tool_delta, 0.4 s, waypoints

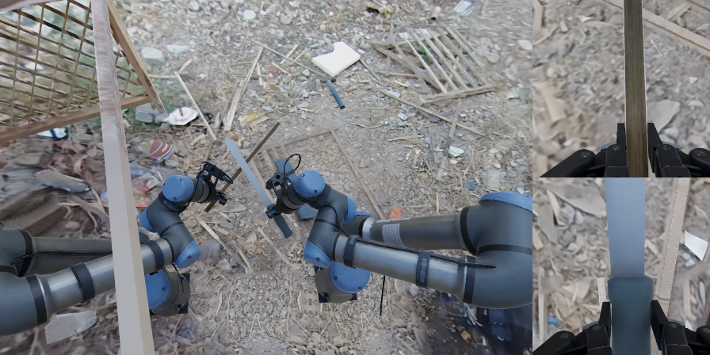R 29 959 370, -30 95 9, 79 19 58, 35. L -183 964 448, 24 90 36, 82 1 -57, 19. Camera 1092, 0 88 48, 100 1 0

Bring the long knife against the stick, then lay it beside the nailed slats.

R529454540485503520465 L451484508527514451481
